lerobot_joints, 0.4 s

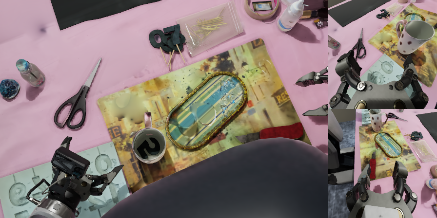R joints -26 -2 -14 -83 -76 -41 -57, 271 -354 126, 20 88 -44, 97 -23 -1, 65. L joints 48 -31 5 -105 43 15 19, 340 112 82, 62 -68 -38, -75 -66 -5, 120. Camera 183 12 1005, 20 -8 -98, -38 -93 0
{"right_j1.pos": -26.0, "right_j2.pos": -2.4, "right_j3.pos": -14.3, "right_j4.pos": -82.7, "right_j5.pos": -76.1, "right_j6.pos": -41.4, "right_j7.pos": -57.1, "right_grip.pos": 54, "left_j1.pos": 47.8, "left_j2.pos": -30.6, "left_j3.pos": 4.6, "left_j4.pos": -105.0, "left_j5.pos": 42.6, "left_j6.pos": 14.7, "left_j7.pos": 18.7, "left_grip.pos": 99}

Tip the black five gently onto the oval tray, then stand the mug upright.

{"right_j1.pos": -26.0, "right_j2.pos": -2.4, "right_j3.pos": -14.3, "right_j4.pos": -82.7, "right_j5.pos": -76.1, "right_j6.pos": -41.4, "right_j7.pos": -57.1, "right_grip.pos": 54, "left_j1.pos": 53.4, "left_j2.pos": -31.9, "left_j3.pos": 6.9, "left_j4.pos": -106.8, "left_j5.pos": 45.4, "left_j6.pos": 20.3, "left_j7.pos": 25.2, "left_grip.pos": 100}
